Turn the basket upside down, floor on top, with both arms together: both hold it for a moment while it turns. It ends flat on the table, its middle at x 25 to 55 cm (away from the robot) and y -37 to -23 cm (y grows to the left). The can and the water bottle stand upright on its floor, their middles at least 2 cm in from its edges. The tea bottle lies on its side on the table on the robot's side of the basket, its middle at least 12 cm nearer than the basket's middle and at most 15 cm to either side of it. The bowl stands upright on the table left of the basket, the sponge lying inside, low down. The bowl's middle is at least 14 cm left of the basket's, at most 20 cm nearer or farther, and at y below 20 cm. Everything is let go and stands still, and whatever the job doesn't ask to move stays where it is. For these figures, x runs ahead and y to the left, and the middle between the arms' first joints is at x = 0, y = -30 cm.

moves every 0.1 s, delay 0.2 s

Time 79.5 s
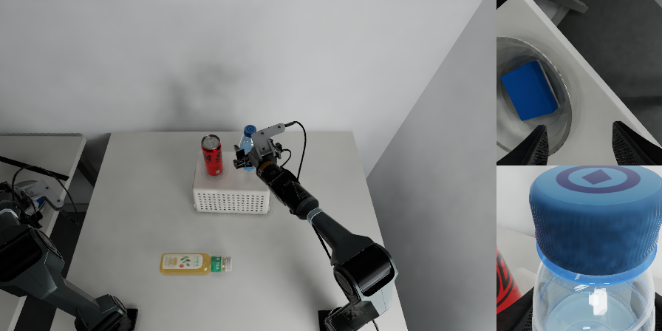C556 R501674390459540582589500545066 L337712348471592526568539438051

R496498500501499500490 L488516504500499501500
R496503499 L482525508
R496509499501498500490 L477529511502499503500
R495515498502497499490 L479529513503500503500
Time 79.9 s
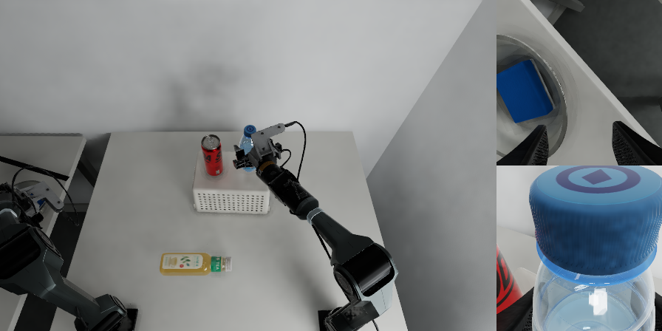C556 R501674390458540582589500545066 L336716348472593525569537438051

R495518499502497499490 L481527515503500503500
R496518500502497499490 L485521514503500503500
R497519500501497500490 L487517514503500503500
R498513501 L491507511503500503500
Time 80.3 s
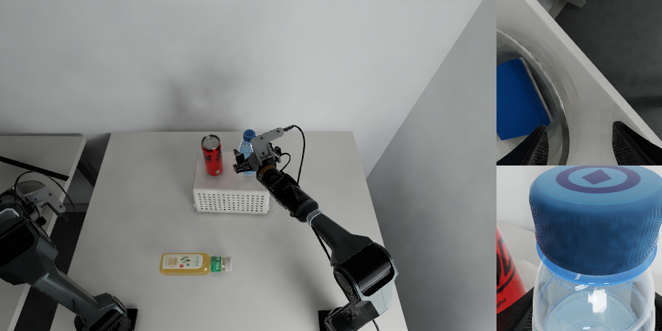C556 R501678389457540581588499548066 L331727350471593524568537437051

R498508502 L493499508503500502500
R499503503501499500529 L495494506503500502460
R500504503500500500529 L496493506503500502460
R500504503500500500523 L496493505503499502465
